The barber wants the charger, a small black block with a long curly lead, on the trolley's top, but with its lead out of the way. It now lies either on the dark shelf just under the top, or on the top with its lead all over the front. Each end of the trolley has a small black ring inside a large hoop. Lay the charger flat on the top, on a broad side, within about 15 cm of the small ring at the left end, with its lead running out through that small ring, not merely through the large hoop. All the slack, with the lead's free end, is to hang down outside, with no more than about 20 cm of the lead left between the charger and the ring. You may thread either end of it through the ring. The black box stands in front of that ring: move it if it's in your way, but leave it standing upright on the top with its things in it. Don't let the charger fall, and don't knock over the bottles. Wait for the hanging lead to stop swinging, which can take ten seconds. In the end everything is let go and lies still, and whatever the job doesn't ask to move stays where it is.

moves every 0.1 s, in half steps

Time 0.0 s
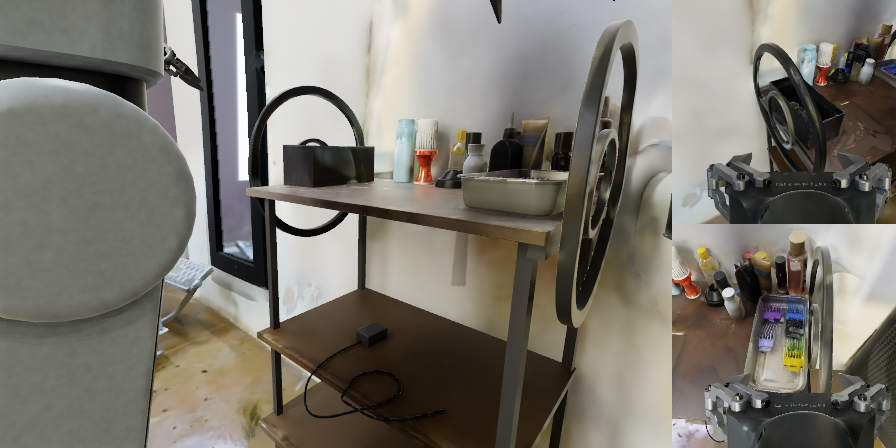C513 R560471351534582545576504436102e545395229 L426470458577559525532498405102e321437364

L501510496500500500465
L505522491500500500465
L507528487501500499474e492464488
L508526486501502499492e491452489
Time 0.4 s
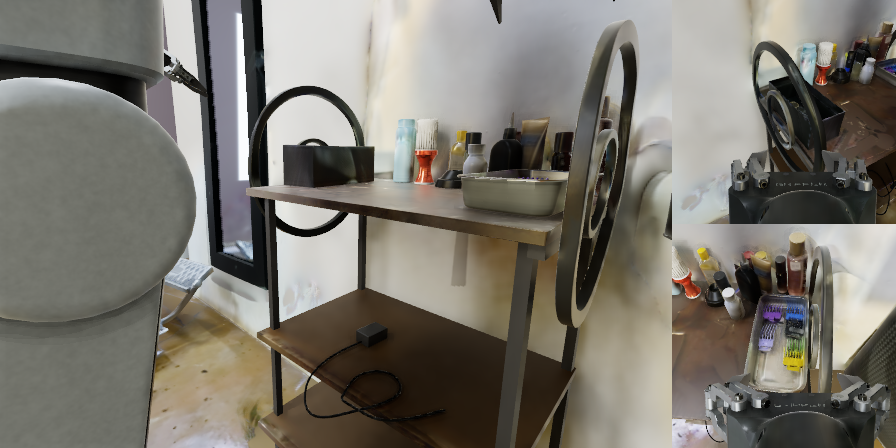C513 R560471351534582545576504436102e545395229 L427473457577558525532499405068e321434362

L502532483
L504526487
L505526488
Re496486502 L507526487500500497500e496474496
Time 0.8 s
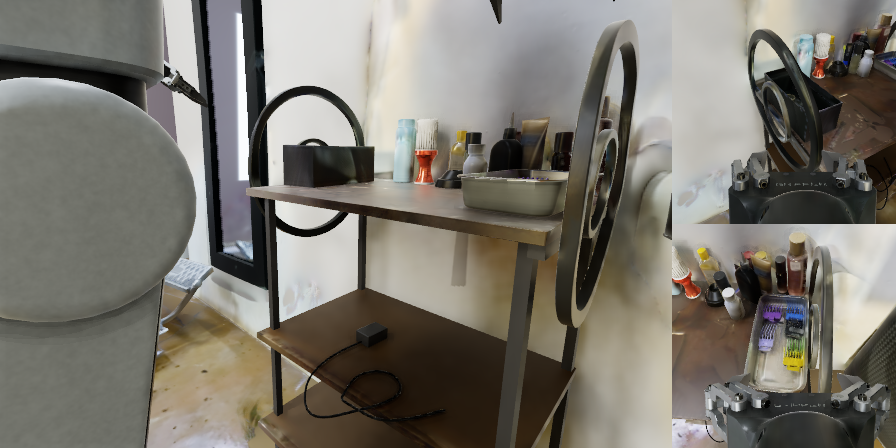C513 R560471351534582545577504436102e545395229 L428479455578558525531499405067e320432361

Re496484502 L508526486e496472496
L504532484
L507528487
L507526487501502499500
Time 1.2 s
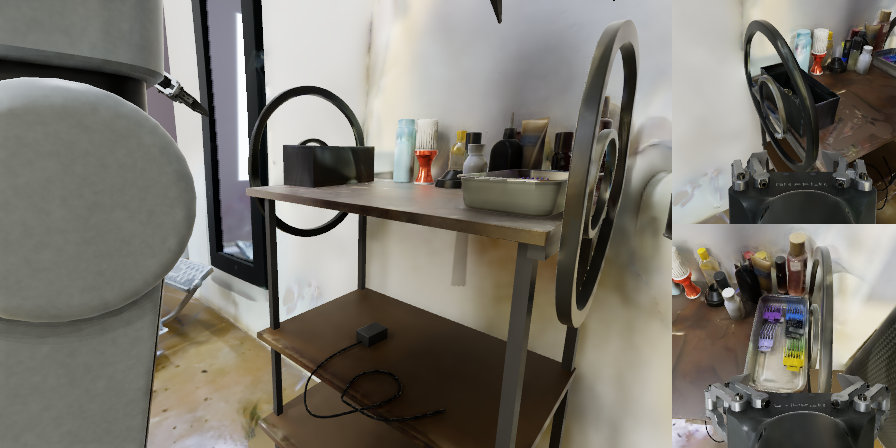C513 R560471351534582545577504436102e545394229 L429484453578558525531499405067e320429360

L507526487
L505524488
L505522488
Re496484502 L507524487
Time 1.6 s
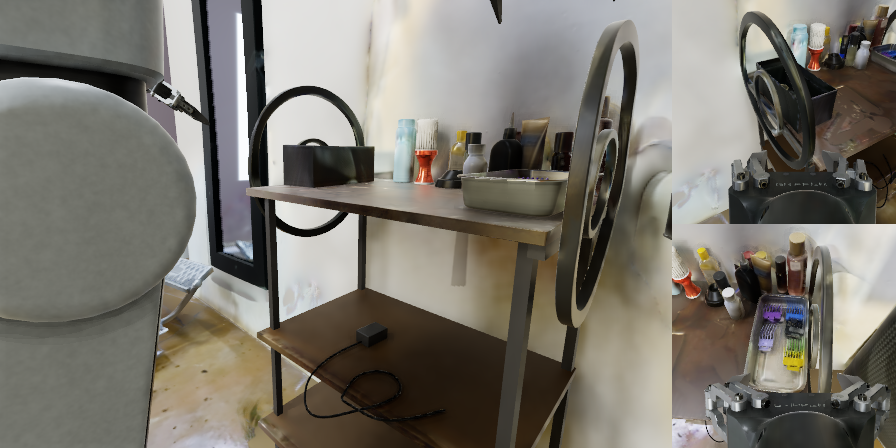C513 R560471351534582545576504436102e545394229 L429489451578557525531499405067e320429359

Re494482503 L507526487500502497500
L507526487
L504528490
L504528490
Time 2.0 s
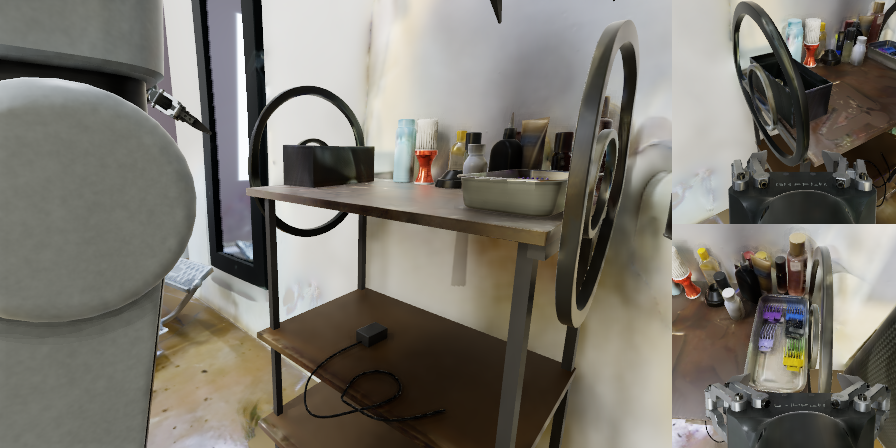C513 R560471351534582545577504436102e544392230 L431495448579556524530499404067e320431358

L504528490
L504524490
R495500506500496500460 L505524491500500497500
R489500512501494499460 L505526491
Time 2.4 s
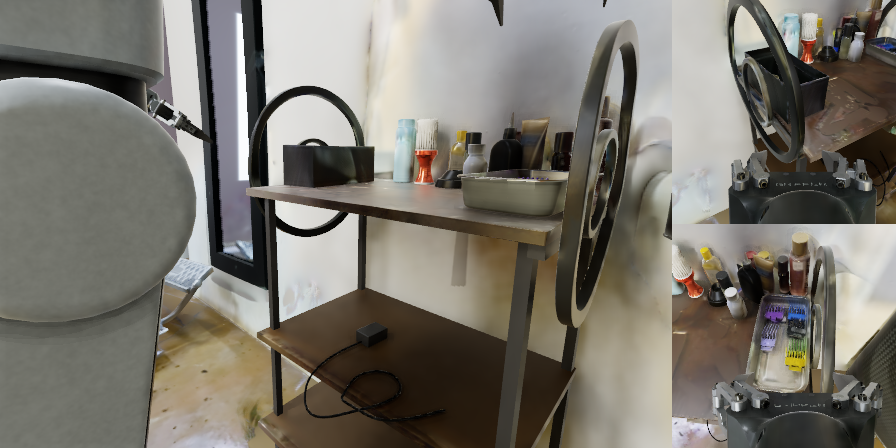C513 R559471352534582546577504436093e544391230 L432499446580555524529499404067e320432358

R488502513501494499460e500478511 L504528490
R484504515500492500460e499476513 L504526490
R486502512500492497470 L507526490
R488502513501492499482 L505528491501500499500
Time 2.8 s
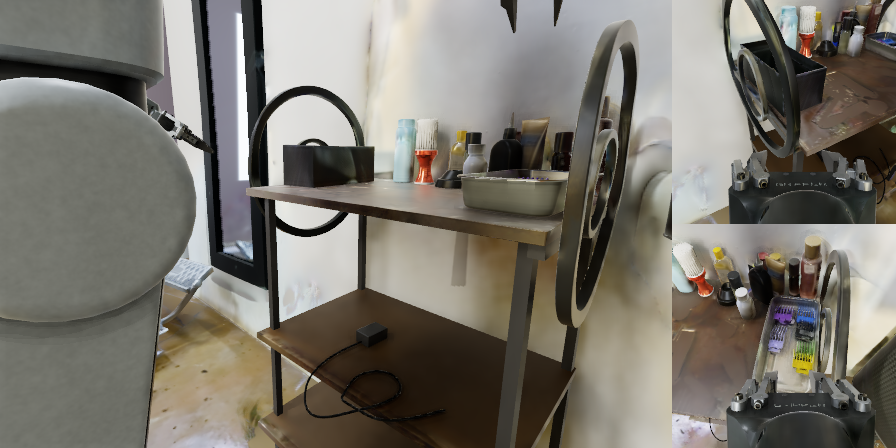C513 R556471355532581549581504441036e544388232 L433505444580555524529499404067e321433358

R484504515500492500494 L507528490
R486502512500494500500 L504526490
R486502515501492499500 L505524491
R484502518501492499500 L507524493
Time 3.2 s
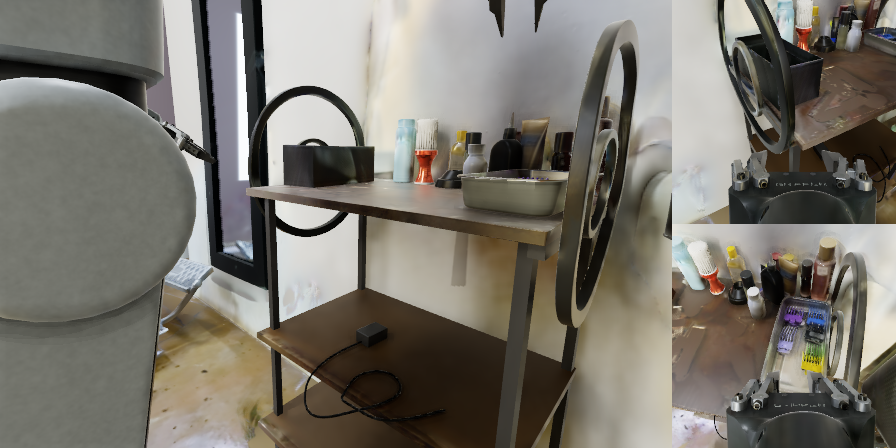C513 R554471358530581551584504445032e545386234 L435510442580555524529499404067e321435358

R479504519501490499500e502476518 L508526491
R479502519501490499500e499476518 L510526490500500497500
R482504516501490499500 L510526490
R482502519501490499500 L508528491
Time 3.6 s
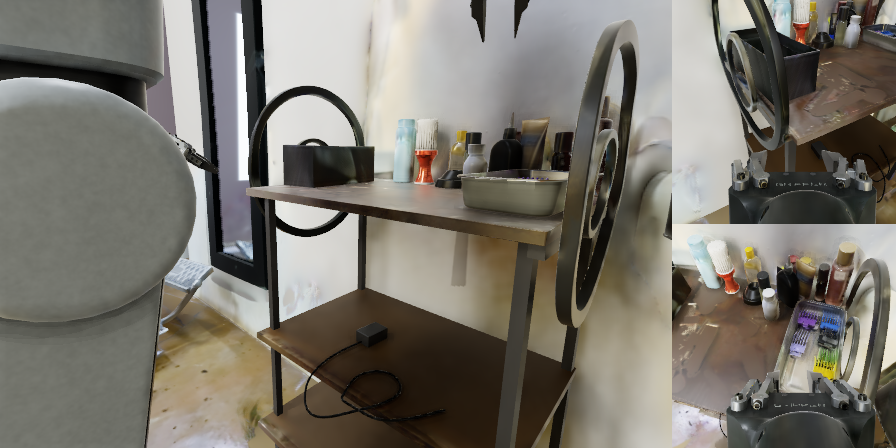C513 R550472362527580554587504451032e546383238 L437516440581554524529499404067e321438359

R481504518500492500500 L510528490
R482502516501492499500 L508524491
R485502516501490499500 L508522491
R481504518501490499500 L511524491
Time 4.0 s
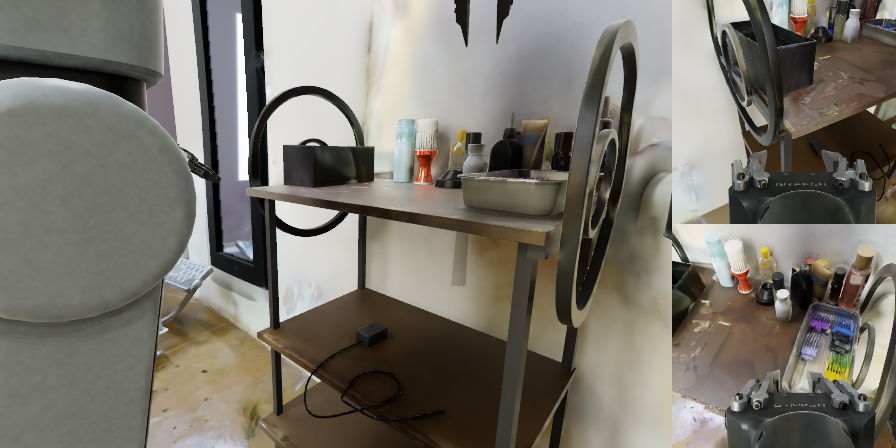C513 R546472366524579556590504457032e547382241 L438520438581554524529499404067e322440359

R481504518501490499500e502482521 L512526490
R481502518500490500500e501480520 L512526490501500499500
R485502516500492500500 L511526491e507522495
R485502519501492499500 L511526491
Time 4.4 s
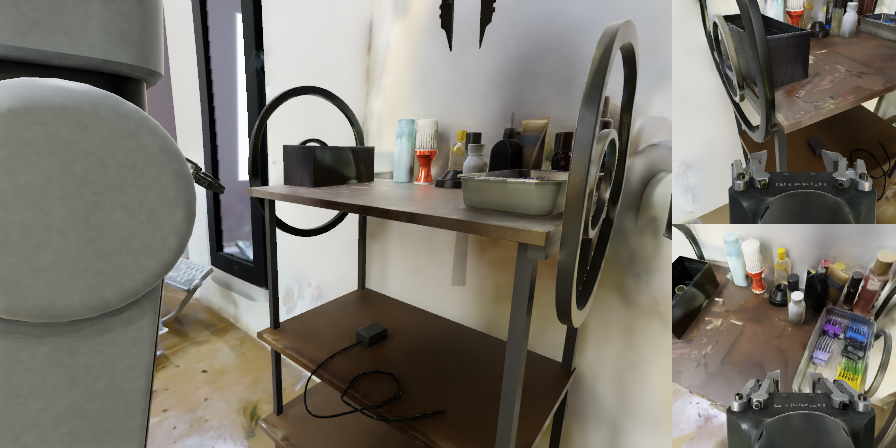C513 R542472369520579558593504463032e548379245 L441525436581553525529500404067e323443360

R482504519501490499500 L511526491
R484502518501490499500 L511524491
R487502517501492499500 L511522491499498499500
R484502520501492499500 L512522492
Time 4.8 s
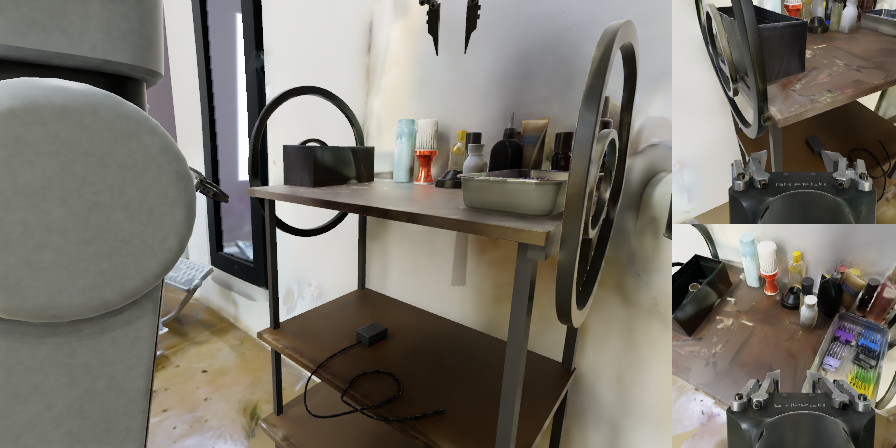C513 R539473373517578560595503469032e549378248 L443530434581553525530499405067e324447360

R482504519503490500500 L514526491
R482504519503490500500 L514526491
R484504518501492499500 L514524491501498499500
R484502520501490499500 L514524491
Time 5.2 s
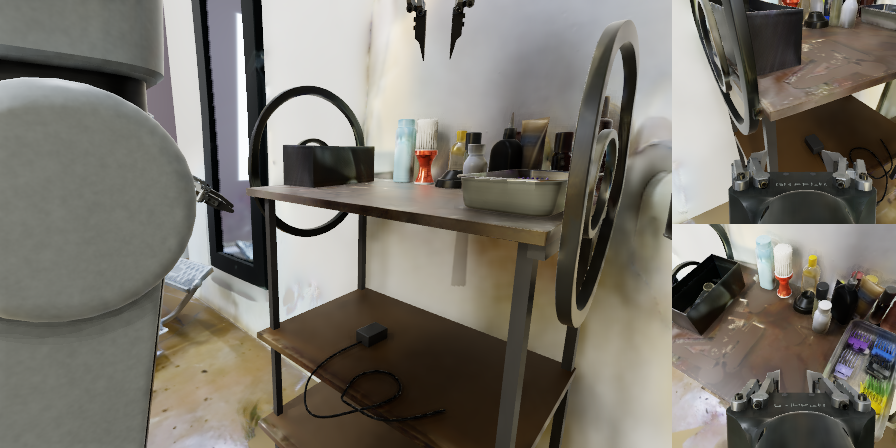C513 R535473377513577563597503476032e550377252 L446535432581552526530500405067e325451360

R481504521500490500500 L515526490
R487504517500492500500 L512522492
R485502519501492499500 L512522492
R485504519503492500500 L515522492500498500500
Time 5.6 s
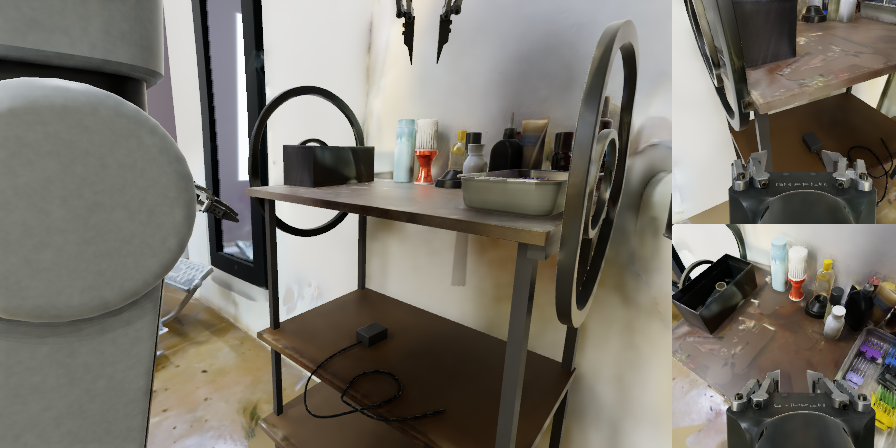C513 R532474380510576564598503481032e551376256 L449539431581552526531500405067e327454360

R484506520503490500500 L518522492
R484506520501490499500 L517524491
R484504520501490499500 L517524491500498500500
R482504522500490500500 L517524491
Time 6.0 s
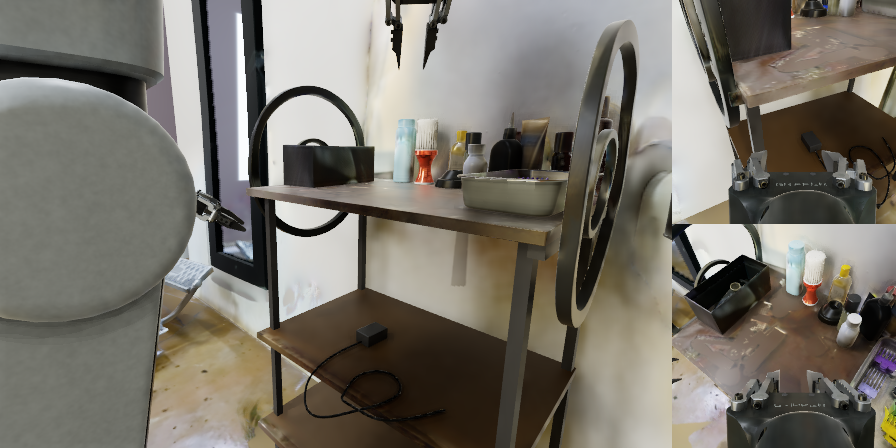C513 R528475385505575566599502489032e552376261 L453544429581552527532500405067e329459360

R484504520500492500500 L517524491497498500500
R487504517501492499500 L514522494
R485504519503492500500 L515522492500498500500
R484506520503490500500 L517522491
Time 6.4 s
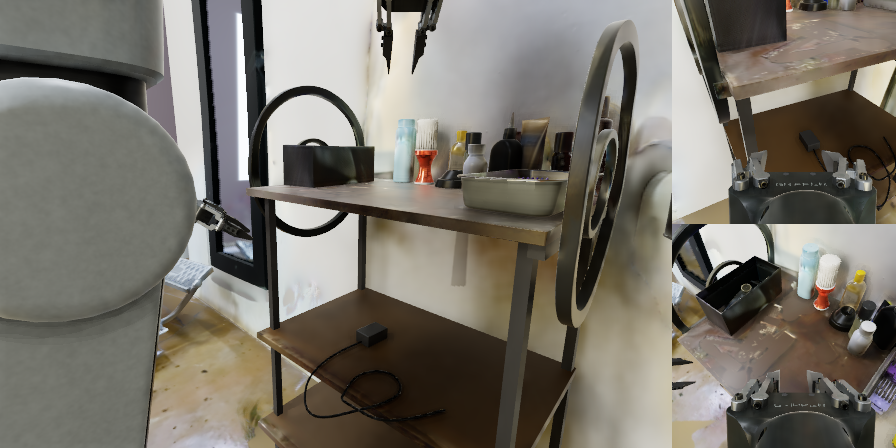C513 R525476389501575567600502496032e553376265 L456548428581552528533500406067e331463360

R484506520503490500500 L518522489
R485506522500492500500 L518522492500498500500
R485506522500490500500 L518524492
R485506522503490500500 L519524491500498500500
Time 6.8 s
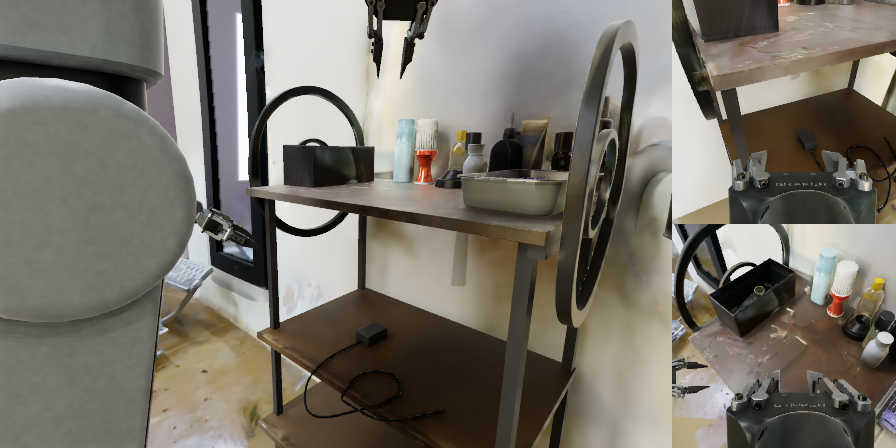C513 R522477393497574567600502502032e554376270 L460552426581552529534500406067e334466360

R485508519501492501500 L518524492
R484506518500492500500 L515520492497498500500
R487506520501492499500 L515520492
R485506522503490500500 L518522492500498500500
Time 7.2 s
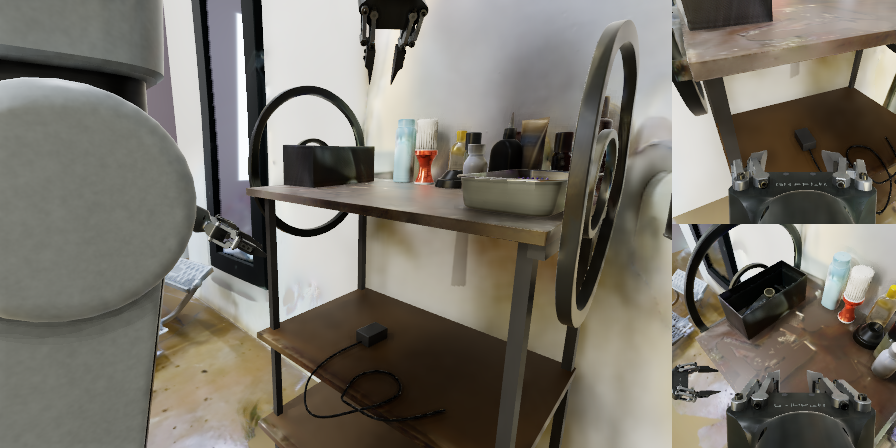C513 R518478397492573568600502509032e555377275 L464556425580552530535499406067e337471359

R485508522501490501500 L517524491
R487508520500492500500 L518522492500498500500
R485506522501490499500 L518522492
R484506523503490500500 L519524491500498500500
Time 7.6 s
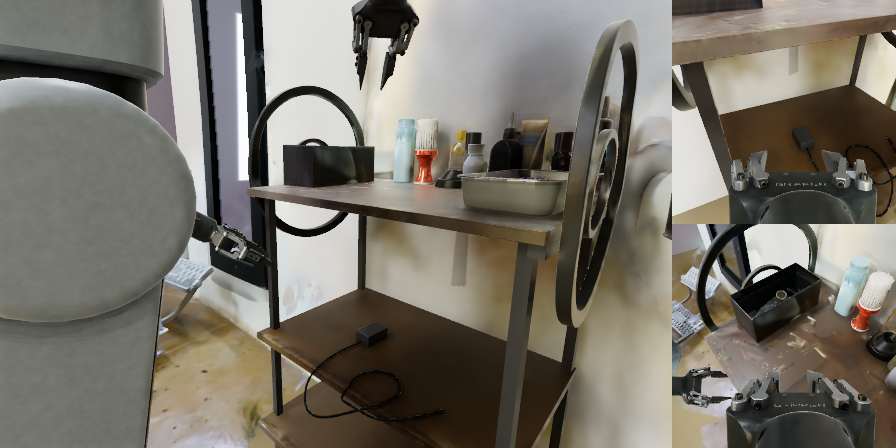C513 R515480401487572568599502516032e556378280 L467560423580552531536500407067e340475358

R487508523501492501500 L518524492
R488508519500492500500 L517520491499498499500
R488506519503492500500 L517520494
R485508522503490500500 L518522495500496500500
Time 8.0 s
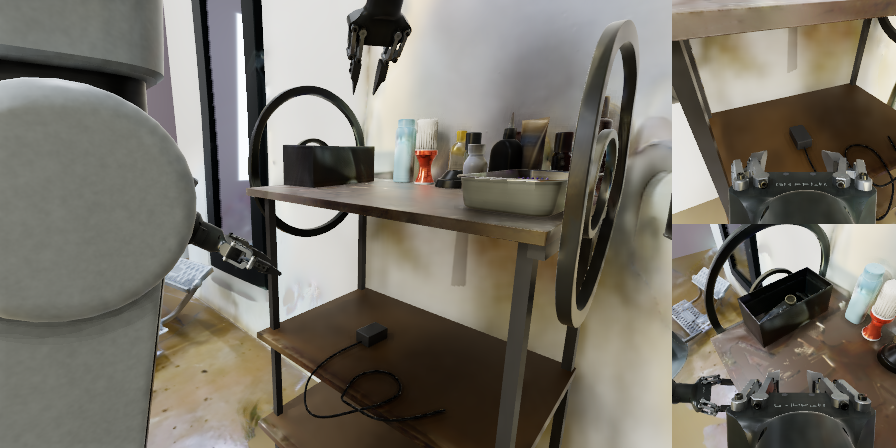C513 R512481405483571568597502522032e556379284 L471564422580552532538500407067e344478357

R485510522500490500500 L520522496
R487508523501492501500 L521522492
R487508523501492501500 L520522494500498500500
R485510522500490500500 L520524494
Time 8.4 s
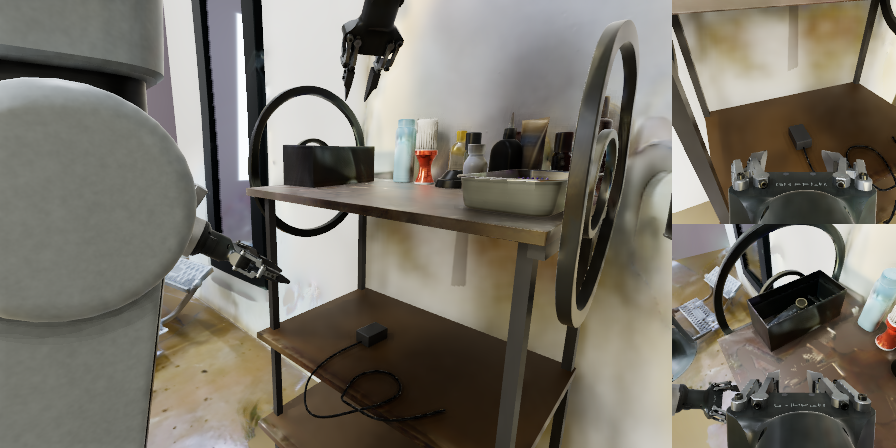C513 R509483410478571567596503529032e556380290 L475569421579551533539500408067e348482356

R485508525503490500500 L520524494500498500500
R489506520503492500500 L517520497
R488508519500492500500 L518520495500496500500
R485508522500490500500 L521522498
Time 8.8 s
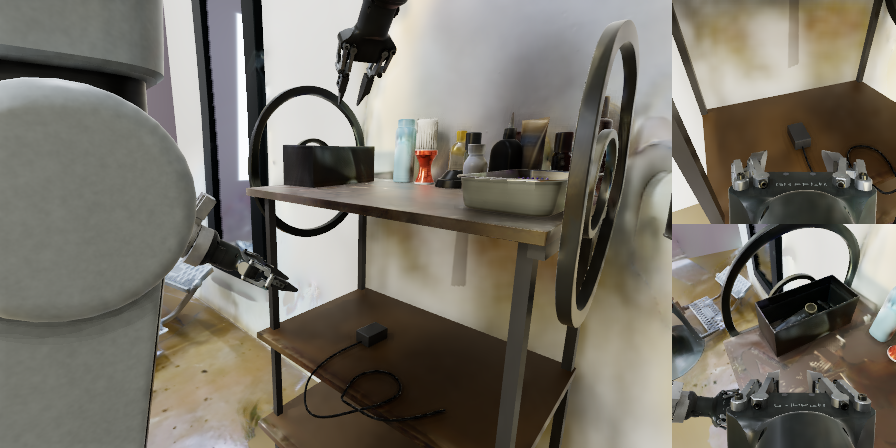C513 R506484414473570566594502535032e556381295 L479573420578551535541500409067e352486356

R485510522501490501500 L523522496499498499500
R487510523501492501500 L520522499499496499500e516514515
R487508523501492501500 L518522498e515514516
R485508525503490500500 L521522495500498500500
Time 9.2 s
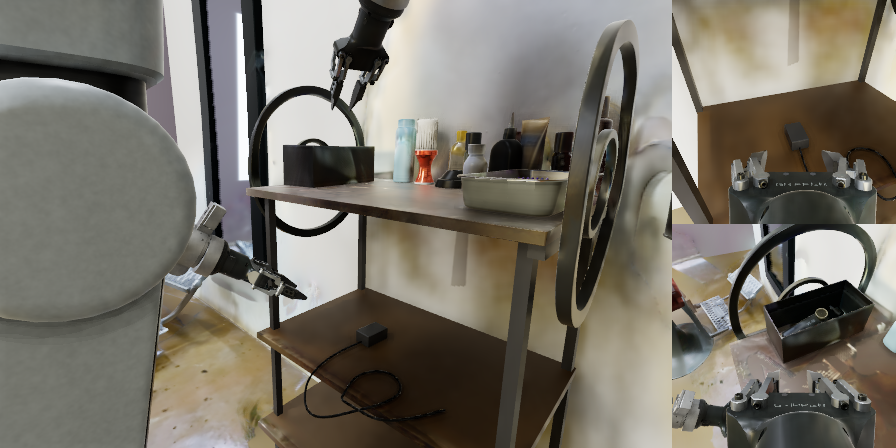C513 R503486418468569565591503542032e556383300 L483576420578551537543499410067e356489357

R487508523503490500500 L521522501
R488508519500492500500 L520520496500498500500
R489508520500492500500 L518520501501496499500
R487508523503492500500 L520522499e516512521
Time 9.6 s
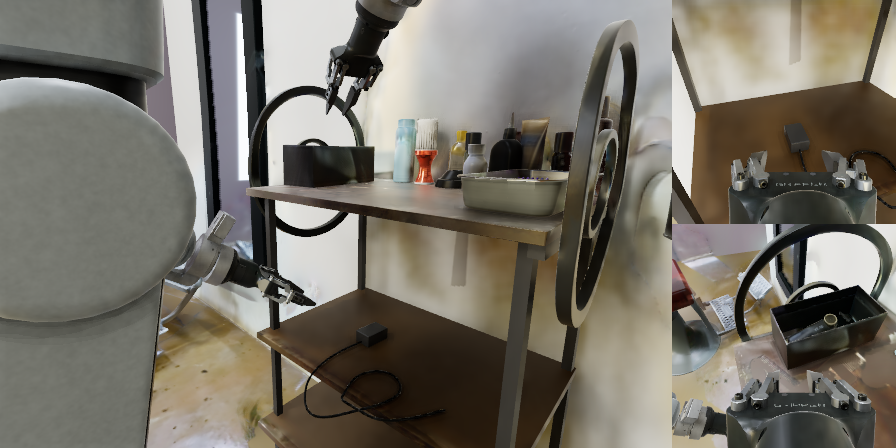C513 R500488422464569563588502547032e555385305 L488580420578550539545499411067e361492357

R487508523503492500500 L521524501500496500500e517512526
R485510522501490501500 L520522502
R485508525501490501500 L523520499501498499500
R487510523500492500500 L520522502501496499500
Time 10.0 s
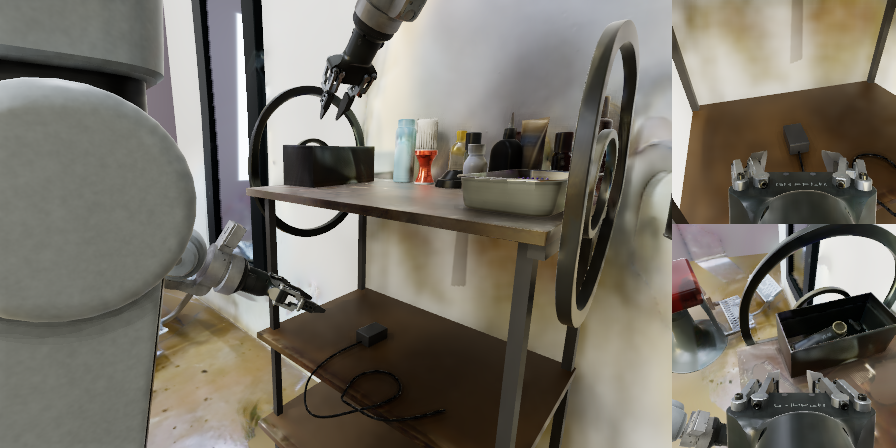C513 R497489426459568561585502553032e555388310 L492584421577549541547500412067e365495360

R487508523501490499500e504528520 L521524501
R488508522503492500500e508532512 L520520499500496500500e518510522
R488506522501494501500 L519518504e518510528
R487508520501492501500 L520520502501498499500
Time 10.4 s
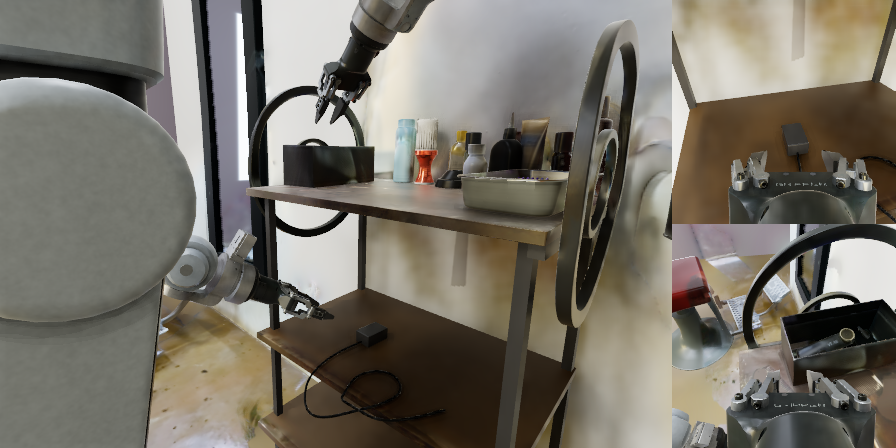C513 R494491431456567559581502559032e555392314 L496587422576548544550500413067e369497363

R484508523501490501500 L520522505
R487510523501490501500 L521524501499496499500
R488508525503490500500e502536518 L520522505500494500500e526510522
R488508525501492499500e505540515 L521520503501496499500e525510526
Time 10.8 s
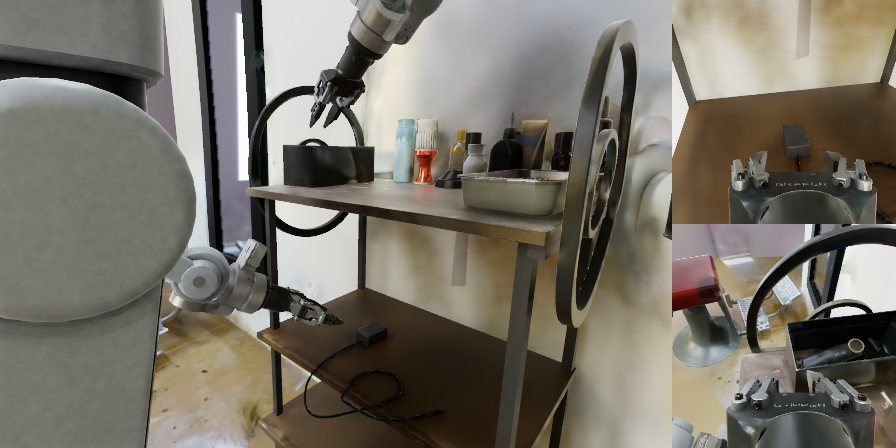C513 R491493435451566557576501565032e554396319 L501591423575547546553499415067e375500364

R485508522500494503500 L520520502501498499500
R487506520501492501500 L516522504
R493506513 L511514500
R495504512500496500500e503524506 L509510503500498500500e512502522
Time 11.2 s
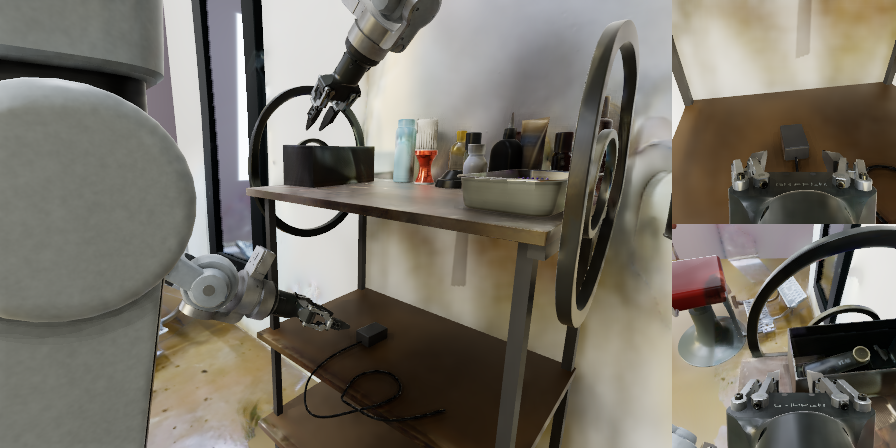C513 R488494438448566555573501568032e553400322 L504594424575546548554499416067e380501366

R492506512501494501500e503532506 L510512501e515504525
R494504516 L514512502501498499500
R495504514500496500500 L511512502
R491504513500494500500 L510514498
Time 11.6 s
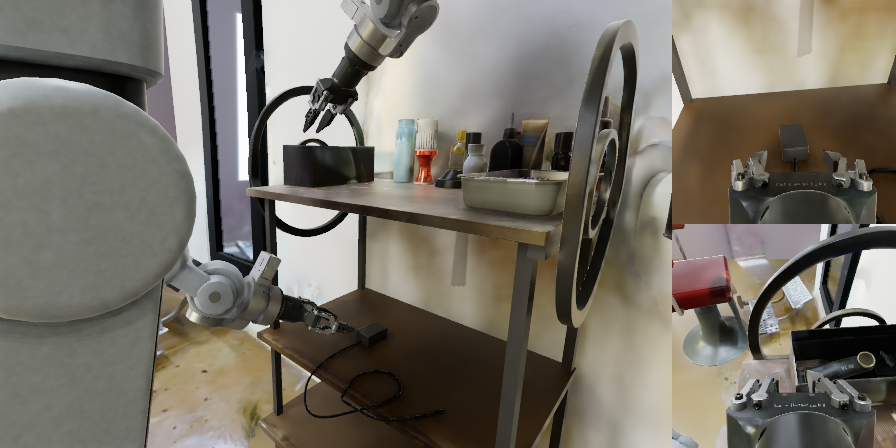C513 R487495440446565553571501571032e553404324 L506596424574545549556499417067e383502369

R493504513e502530504 L510510501501498501500e514502521
R495504509501496501500e506534500 L510510501e512502525
R493502507 L510508501
R499502510501498499500 L504508501501498499500
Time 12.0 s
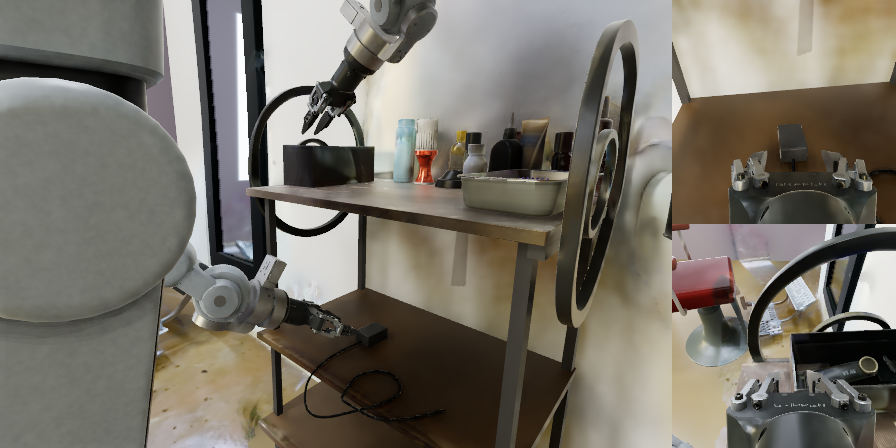C513 R486496442444565552569501572032e553408324 L508598425574545550556500417067e385502372

R495502509 L504508501
R495502509500496500500e499520504 L507510498e512500517
R496502507e500524503 L509506503e509500522
R495502509501498501500 L509506503
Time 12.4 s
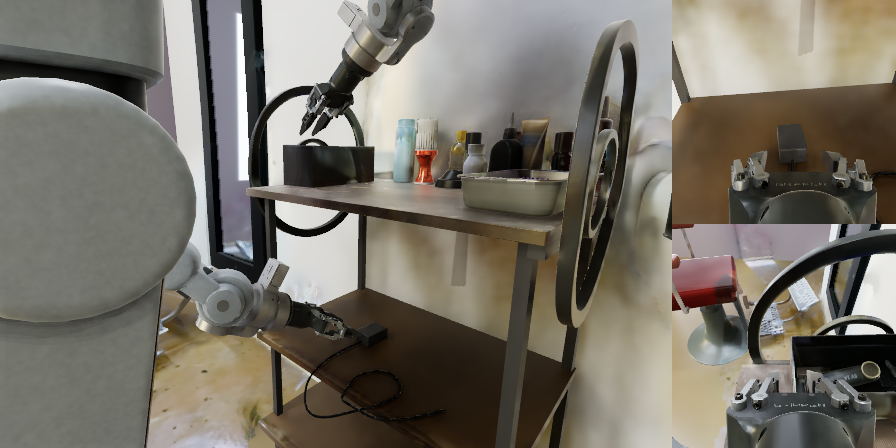C513 R485496444444565551567501574032e553411326 L510599425574544551557500418067e388503374

R496502507 L506508500
R496504507500496500500 L506508500500498500500
R496504507 L508506500
R497504509500498500500 L507506501e513500518
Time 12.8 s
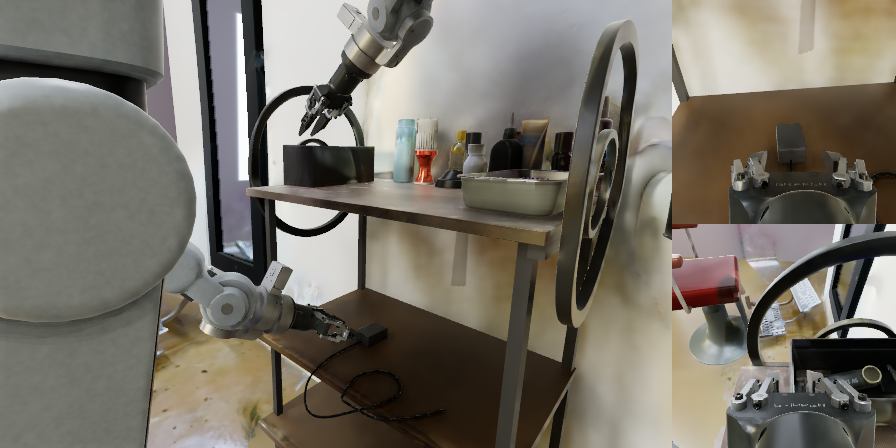C513 R484496445442565550566501575032e552412327 L511600425573544552558499419067e390503374

R495504506 L504506501e511500521
R497502503e500514500 L503504500
Re501512499
hold
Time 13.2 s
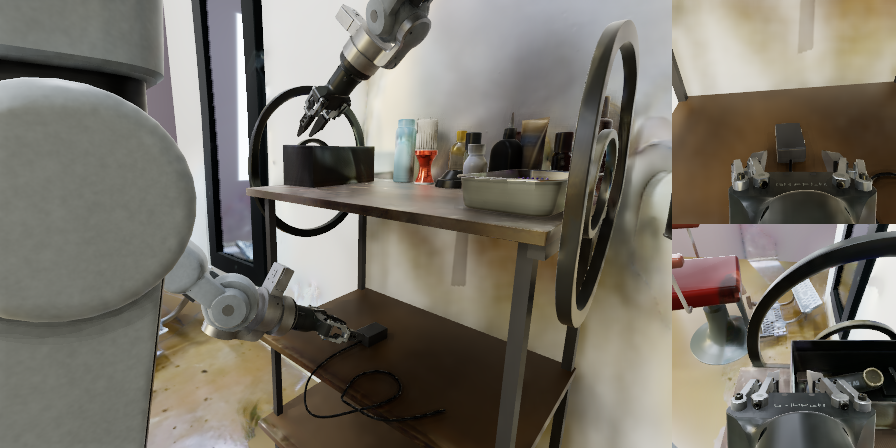C513 R483497446442565550565500576032e552413328 L511601425573544552558500418067e391503376

hold
hold
R499510504500498500493 L507508507500498500500
R496518507500498500493 L513516512
R492522509500500500495 L517520513
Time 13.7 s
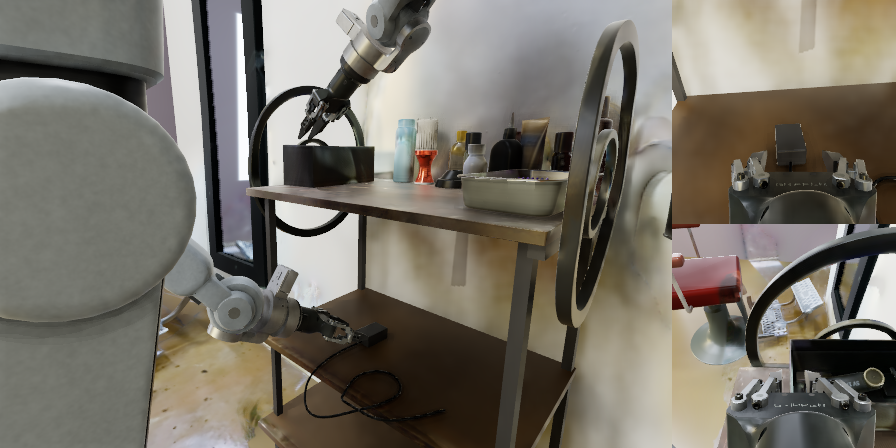C513 R483499447442564549565501576027e551415329 L514602427573544552558499419067e395504376

R490522507 L513522515
R493516505 L509518511
R493518507 L509518511e529500519
R493522510 L512520514e535498521
